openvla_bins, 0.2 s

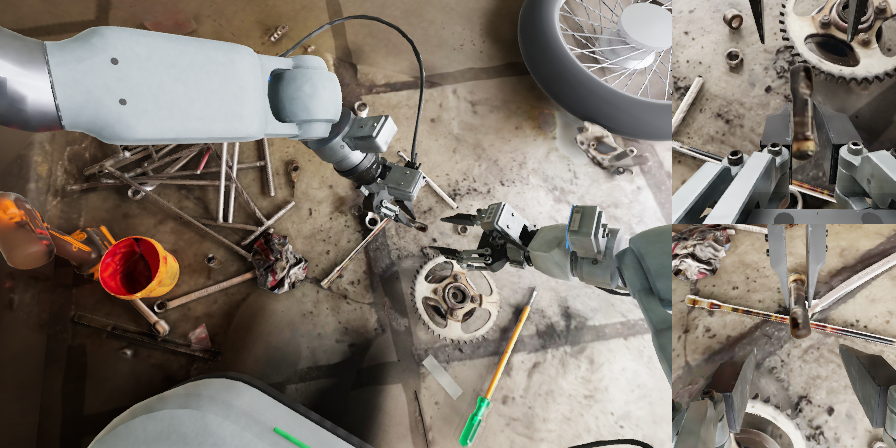R 184 18 582, -64 -10 76, 45 -85 27, 57. L 136 -7 601, 60 51 61, -45 85 -27, 15. Camera 704, 0 -30 -95

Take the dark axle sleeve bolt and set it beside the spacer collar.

125 128 132 128 128 128 141 132 130 128 128 128 128 0
